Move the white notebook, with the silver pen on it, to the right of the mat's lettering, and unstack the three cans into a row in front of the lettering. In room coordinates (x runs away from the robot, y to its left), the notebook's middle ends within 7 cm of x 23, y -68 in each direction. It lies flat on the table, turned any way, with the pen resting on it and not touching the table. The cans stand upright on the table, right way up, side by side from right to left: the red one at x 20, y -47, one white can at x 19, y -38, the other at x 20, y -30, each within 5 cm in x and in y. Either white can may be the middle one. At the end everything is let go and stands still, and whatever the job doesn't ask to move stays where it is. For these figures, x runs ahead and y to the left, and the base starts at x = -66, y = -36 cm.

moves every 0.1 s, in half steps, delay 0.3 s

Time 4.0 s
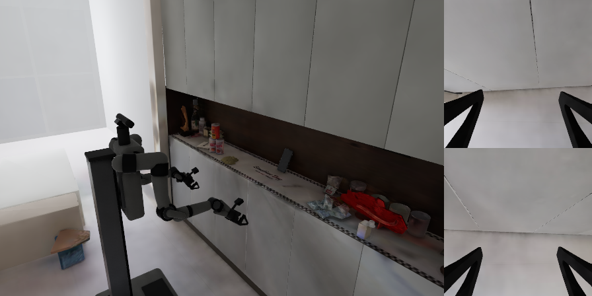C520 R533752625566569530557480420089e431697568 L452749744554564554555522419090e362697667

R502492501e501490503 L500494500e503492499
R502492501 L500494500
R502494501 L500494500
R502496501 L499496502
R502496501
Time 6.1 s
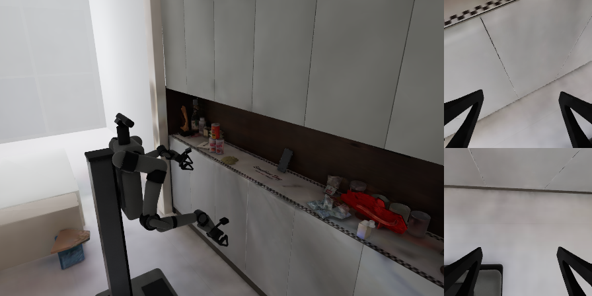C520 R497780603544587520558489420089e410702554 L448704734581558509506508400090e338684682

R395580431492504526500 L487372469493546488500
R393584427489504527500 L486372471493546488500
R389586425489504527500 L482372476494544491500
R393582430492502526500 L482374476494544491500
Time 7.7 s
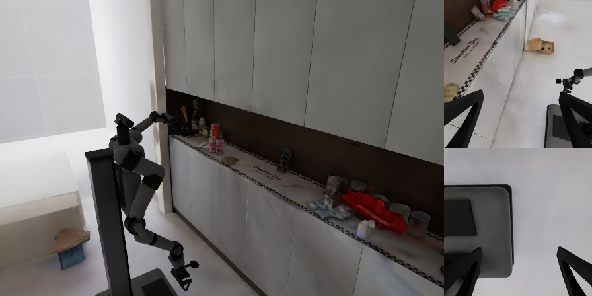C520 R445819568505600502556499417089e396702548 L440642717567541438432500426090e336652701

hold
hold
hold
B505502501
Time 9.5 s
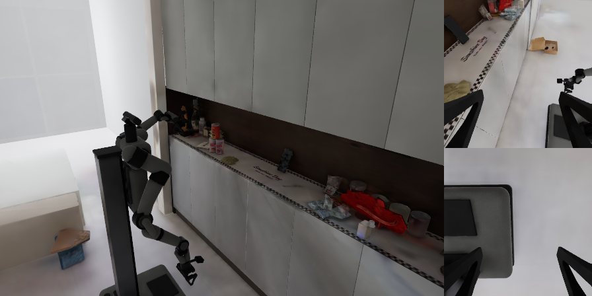C520 R452820580505600503557499418089e404702559 L446642729568541440433501425090e342652711

B518508503
B518508503
B517508503
B517508503
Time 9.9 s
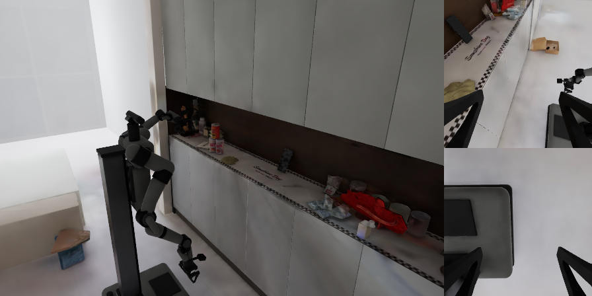C520 R455820584505600503558499418089e407702563 L448642734568541440434501425090e344652715

B517508503
B518508503
B518508503
B518508502
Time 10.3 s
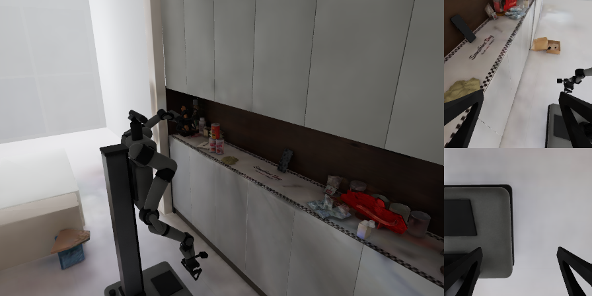C520 R458820589505600503558499419089e410702567 L449642738569541440434501425090e346652719

B518507502
B518507503
B518507503
B518508503
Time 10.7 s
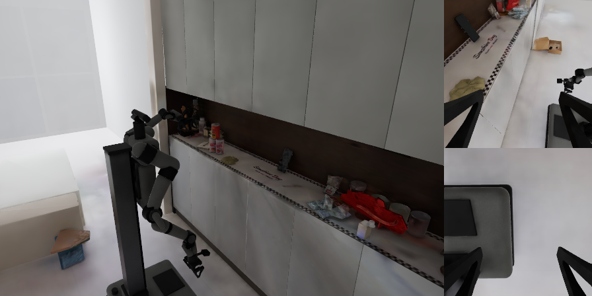C520 R461820594505600503559499419089e413702572 L451642743569541441435501424090e348652723

B517508503
B517508503
B517508503
B518508503
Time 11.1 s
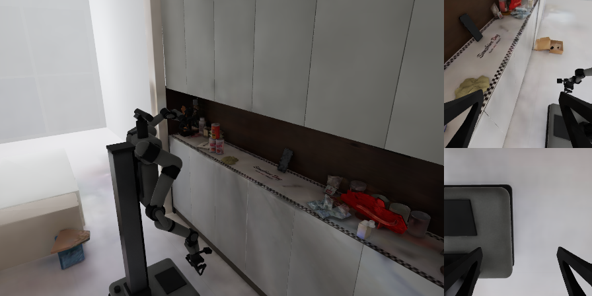C520 R463820598505600503559499419089e416702576 L453642748569541441435501424090e350652727

B518508503
B518508503
B518508503
B518508503
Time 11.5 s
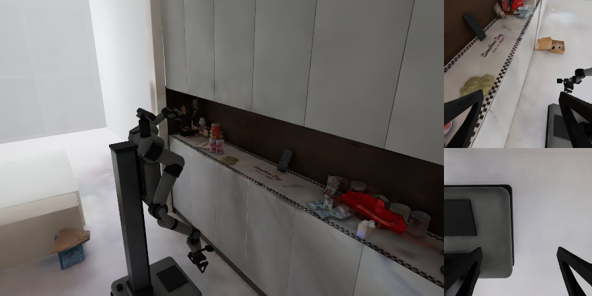C520 R466820603505600503560499420089e419702580 L455642752570541442436501423090e352652731

B518507503
B518507503
B518507503
B517508503
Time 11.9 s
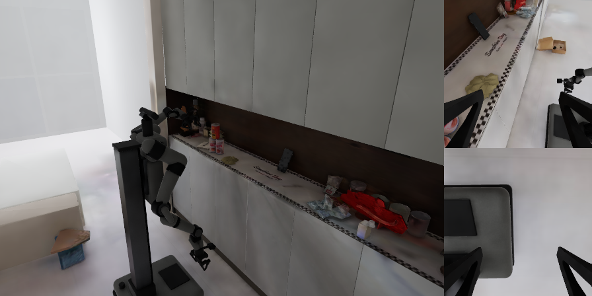C520 R469820608505600503560499420089e422702585 L457642757570541442436501423090e354652736

B517508503
B517508503
B518508503
B518508503
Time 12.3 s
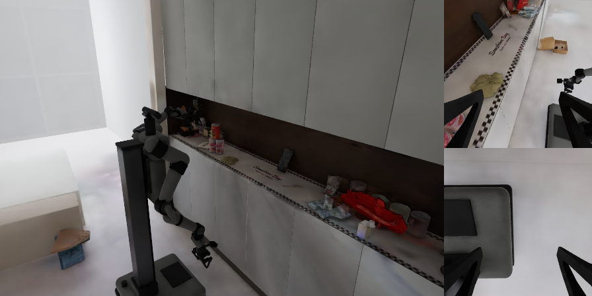C520 R472820613505600503561499420089e424702589 L459642762571541442437501423090e356652740

B518508503
B518508503
B518508503
B518507503
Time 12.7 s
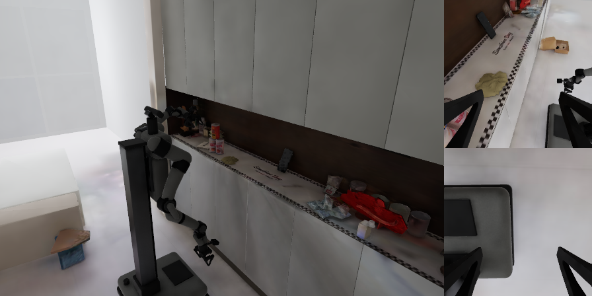C520 R474820617505600503561499421089e427702594 L461642766571541443437501422090e358652744

B518507503
B518507503
B517508503
B517508503
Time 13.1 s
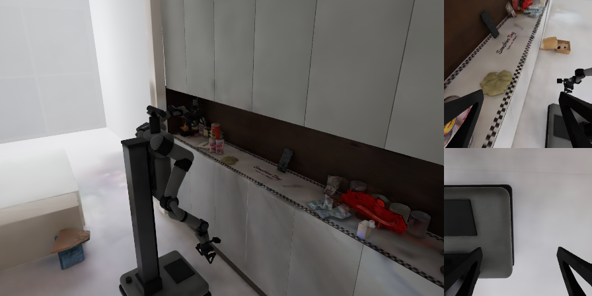C520 R477820622505600503562499421089e430702599 L462642771571541443438501422090e360652748

B517508503
B518508503
B518508503
B518508503
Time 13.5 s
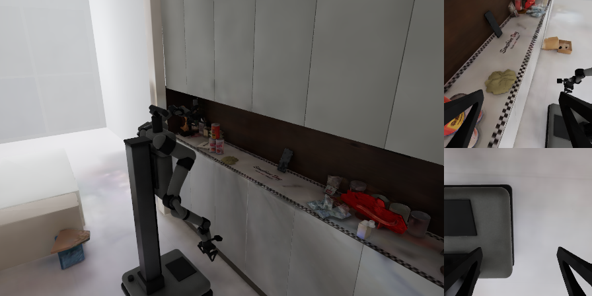C520 R479820627505600503562499422089e433702603 L464642776572541444438501422090e362652752

B518508503
B518507503
B518507502
B518507503
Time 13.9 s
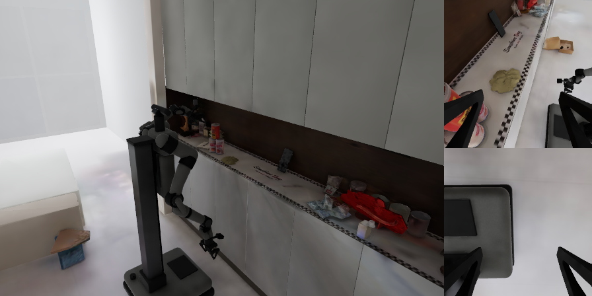C520 R482820632505600503563499422089e435702608 L466642780572541444439501421090e363652756

B518508503
B518508503
B517508503
B517508503
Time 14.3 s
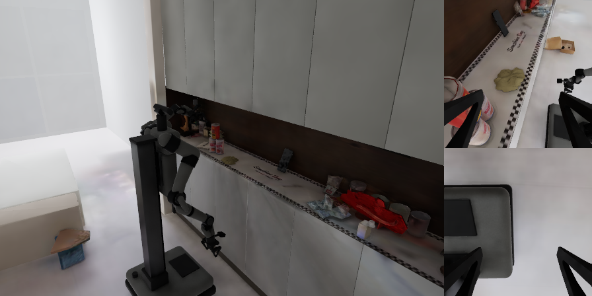C520 R485820637505600503563499422089e438702612 L467642785572541445439501421090e365652760

B517508503
B518508503
B518508503
B518508503
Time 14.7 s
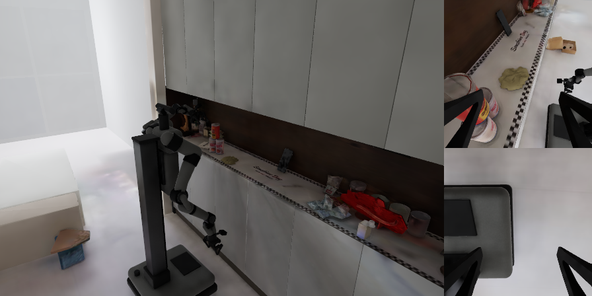C520 R487820641505600503563499423089e441702617 L469642790573541445439501420089e367652764

B518507503
B518507503
B518507503
B518508503
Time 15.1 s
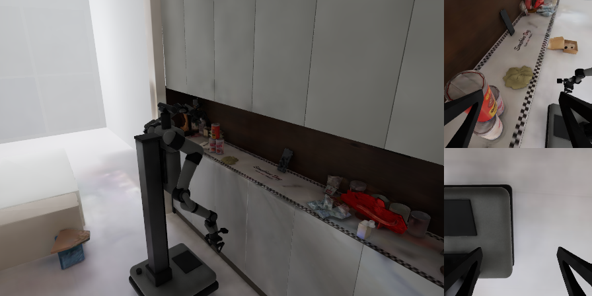C520 R490820646505600503564499423089e443702621 L470642795573541446440501420089e369652768

B518508503
B518508503
B517508503
B517508503
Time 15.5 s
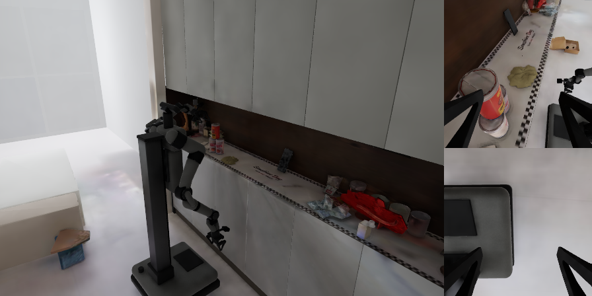C520 R492820651505600503564499423089e446702626 L472642799573541446440501420089e370652773

B517508502
B518507503
B518507503
B518507503
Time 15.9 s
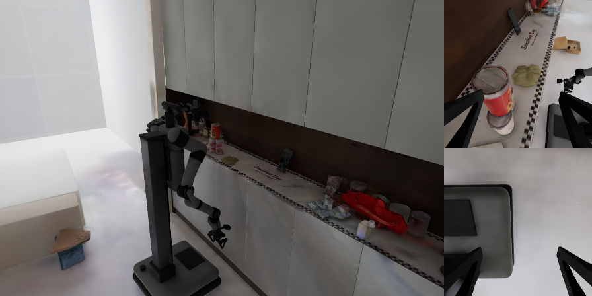C520 R494820656505600503565499424089e449702631 L473642804574541446441501419089e372652777

B518508503
B518508503
B518508503
B518508503
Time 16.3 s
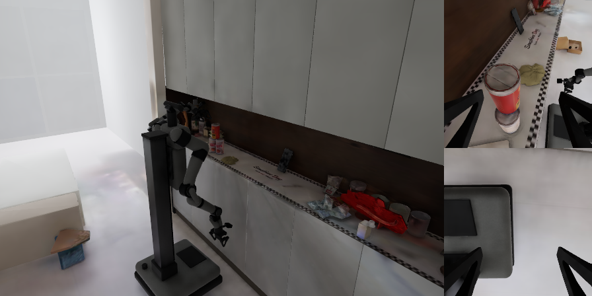C520 R497820661505600503565499424089e451702635 L475642809574541447441501419089e374652781

B518508503
B518508502
B518508502
B518507503
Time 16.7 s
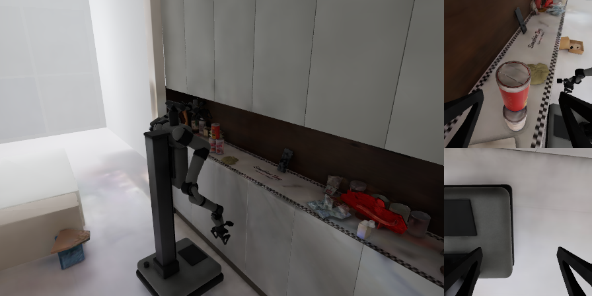C520 R499820666505600503566499425089e454702640 L477642814574541447442501419089e375652785

B513506502
B508504501
hold
hold
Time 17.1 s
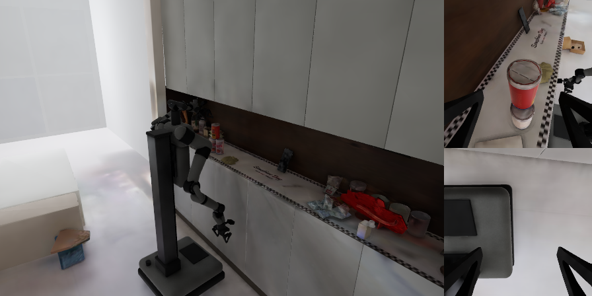C520 R502820671505600503566499425089e456702644 L478642819574541448442501418089e377652789

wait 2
L505504494
L511512488
L524532476
L535546464499498502500e495512493
L541556456e497516492
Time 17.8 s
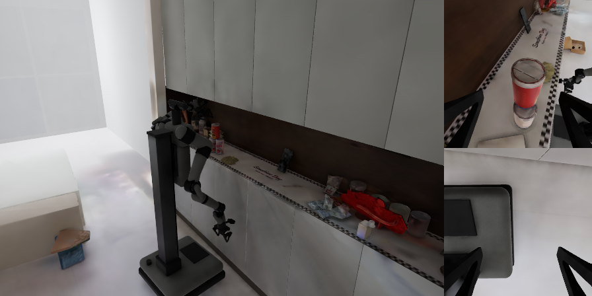C520 R502820672505600503566499425089e456702645 L479643819574541448442500418089e377653790

L542556452
L537544461
L531532471
L523518483
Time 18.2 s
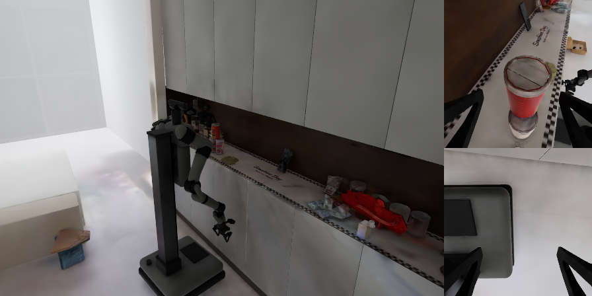C520 R502820672505600503566499425089e456702645 L486654811574542448443499418089e377656789

L519512485
L511504494
L507498495
L504494498
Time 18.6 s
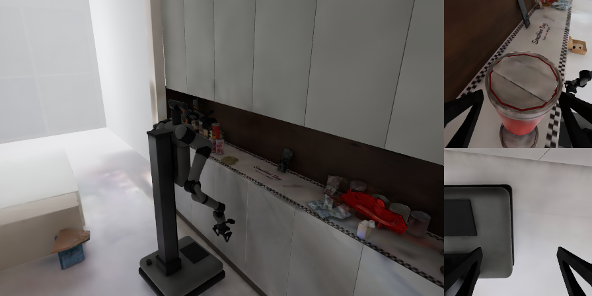C520 R502820672505600503566499425089e456702645 L491660807574542447443498418089e378659788

L504494498
L503496500
L503496500
L503496500
L501496498
L501496498
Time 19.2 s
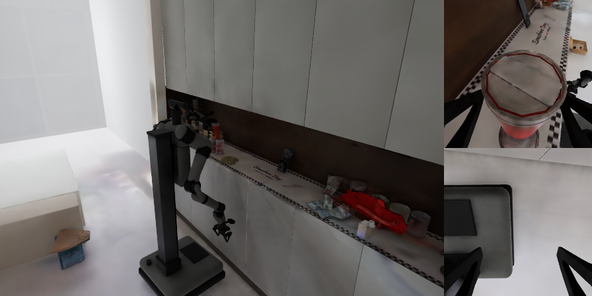C520 R502820672505600503566499425089e456702645 L491661806574542448443498418089e379659788

hold
hold
hold
L500498500502498501460
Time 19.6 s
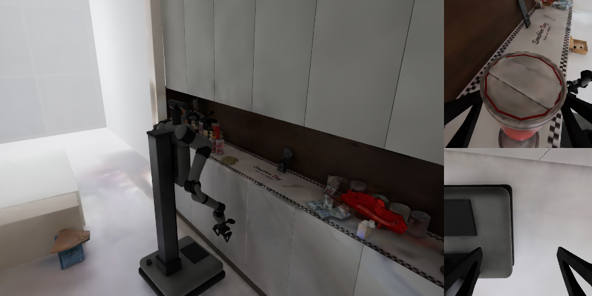C520 R502820672505600503566499425089e456702645 L491660806574542448443499418089e379659788

L500498500502498501460
L500500500500500500460
L499500502500500500460
L499500502499500502460
L499500502499500502460
